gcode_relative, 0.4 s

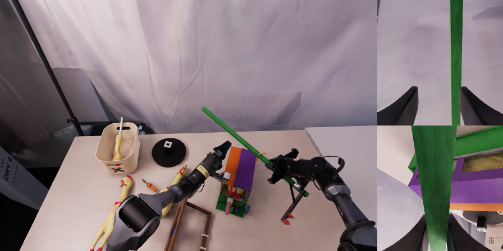R 367 -276 217, 59 29 -75, -65 73 -23, 16. L 424 -103 268, 66 -72 20, 35 6 -93, 45. Camera -63 51 894, 70 -1 -71, -3 -100 -2

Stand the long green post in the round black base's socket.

T1 G91 G1 X-1.2 Y10.8 Z5.1 A0.8 B-0.6 C1.0 S0.1
T2 G91 G1 X0.0 Y0.0 Z0.0 A0.0 B0.0 C0.0 S45.2
